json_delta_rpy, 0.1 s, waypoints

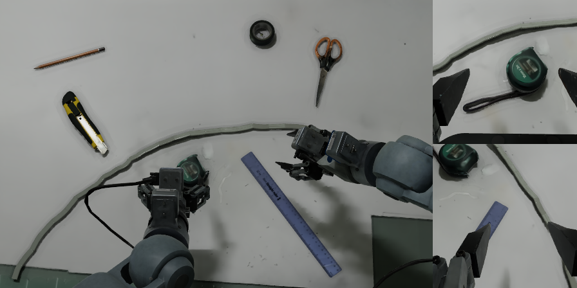R 405 -145 116, 41 48 -78, 85 -51 13, 61. L 383 77 105, 66 -10 -75, -15 -99 0, 88. Camera 113 34 1198, 28 -4 -96, -14 -99 0

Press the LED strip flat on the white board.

{"right": {"position": {"x": -68.2, "y": -60.9, "z": 24.4}, "rotation": {"roll": 8.3, "pitch": -2.5, "yaw": -11.8}, "grip": 0.78}, "left": {"position": {"x": -2.3, "y": -2.1, "z": 0.0}, "rotation": {"roll": -0.3, "pitch": 0.2, "yaw": -0.2}}}
